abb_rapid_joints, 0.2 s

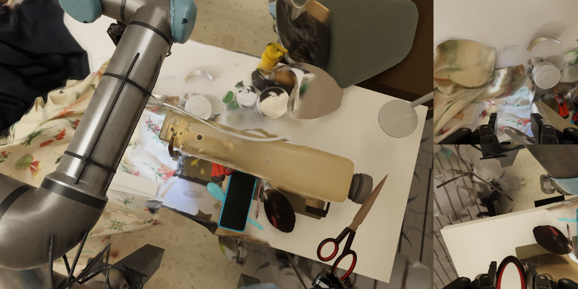R joints 33 -148 137 -92 -79 -42, 255 -286 247, 28 -7 -96, 23 97 -1, 40. L joints 86 -59 63 -72 -98 174, 609 284 234, -38 -12 -92, 8 -99 10, 47. Camera 337 17 1088, 15 4 -99, 29 -96 0
T_ROB_R: MoveAbsJ [33.2,-147.6,136.9,-92.0,-78.5,-42.0], vmax, fine, tool0;
T_ROB_R: g_MoveTo 39.8;
T_ROB_L: MoveAbsJ [85.8,-59.3,63.5,-72.3,-98.5,174.3], vmax, fine, tool0;
T_ROB_L: g_MoveTo 47.0;

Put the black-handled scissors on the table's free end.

T_ROB_R: MoveAbsJ [31.3,-126.2,139.6,-112.1,-81.8,-44.4], vmax, fine, tool0;
T_ROB_R: g_MoveTo 0.1;
T_ROB_L: MoveAbsJ [77.1,-52.9,59.1,-68.3,-99.0,164.8], vmax, fine, tool0;
T_ROB_L: g_MoveTo 33.7;
